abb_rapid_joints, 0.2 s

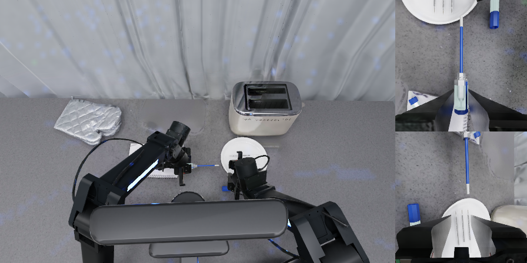R joints 17 94 32 14 0 109, 347 -141 89, 60 20 -77, 80 -10 60, 31. L joints -29 120 85 -43 12 -119, 366 8 105, 5 -28 -96, -100 1 -6, 18. Camera 70 -19 929, 47 -1 -89, -6 -100 -2
T_ROB_R: MoveAbsJ [17.4,94.1,32.2,13.7,-0.3,109.0], vmax, fine, tool0;
T_ROB_R: g_MoveTo 31.1;
T_ROB_L: MoveAbsJ [-28.8,119.9,85.2,-42.9,11.6,-118.9], vmax, fine, tool0;
T_ROB_L: g_MoveTo 18.0;

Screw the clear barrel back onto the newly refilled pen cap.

T_ROB_R: MoveAbsJ [13.4,94.3,37.5,-1.8,-7.6,106.3], vmax, fine, tool0;
T_ROB_R: g_MoveTo 31.6;
T_ROB_L: g_MoveTo 0.0;
